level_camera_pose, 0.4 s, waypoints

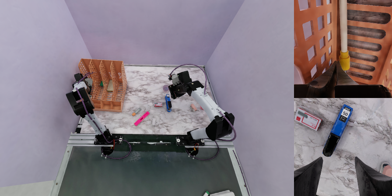R 221 768 476, -26 85 46, 87 0 50, 51. L -500 905 540, -26 90 34, 96 28 -2, 0. Camera 939, 2 86 50, 100 -2 0
R555692369474585546587500550051 L375726385474590534596528498000

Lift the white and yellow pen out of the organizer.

R555692369474585545587500550051 L374727384472590534595530498000
